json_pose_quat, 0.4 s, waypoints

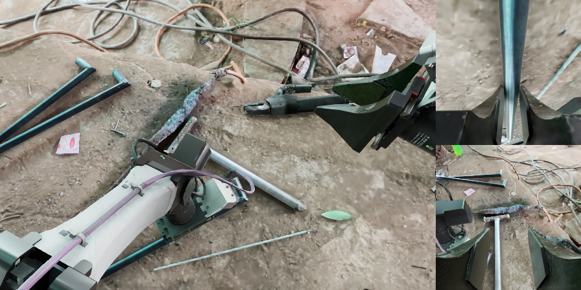R 311 -153 308, 65 76 -5, 75 -65 -12, 47. L 184 113 14, -16 -11 -98, -90 -40 19, 19. Camera 87 29 696, 39 -3 -92, -8 -100 0
{"right": {"position": [0.311, -0.153, 0.308], "rotation": [0.322, -0.676, -0.263, -0.609], "gripper": 0.047}, "left": {"position": [0.184, 0.113, 0.014], "rotation": [0.089, 0.834, -0.543, -0.040], "gripper": 0.019}}

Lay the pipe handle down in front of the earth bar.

{"right": {"rotation": [0.323, -0.676, -0.263, -0.608], "gripper": 0.048}, "left": {"position": [0.179, 0.115, 0.015], "rotation": [0.089, 0.834, -0.543, -0.048], "gripper": 0.000}}
